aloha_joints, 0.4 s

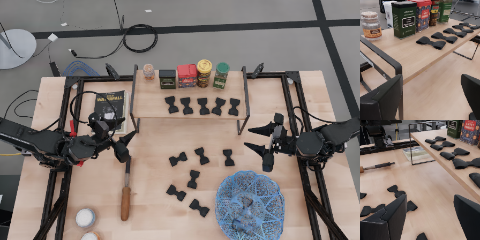R joints 22 29 15 -8 41 16, 22 -208 179, 35 89 -30, 93 -37 -2, 46. L joints -15 48 21 1 -51 -26, 64 189 193, 61 -75 -27, -76 -65 8, 58. Camera -306 22 1033, 42 0 -91, -2 -100 0
[-0.268, 0.832, 0.358, 0.017, -0.896, -0.449, 0.72, 0.388, 0.504, 0.254, -0.142, 0.723, 0.288, 0.58]

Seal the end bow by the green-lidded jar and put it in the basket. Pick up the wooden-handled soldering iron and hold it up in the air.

[-0.460, 1.431, 0.787, -0.494, -1.033, -1.240, 0.73, 0.323, 0.872, 0.624, -0.522, 0.854, 0.768, 0.56]
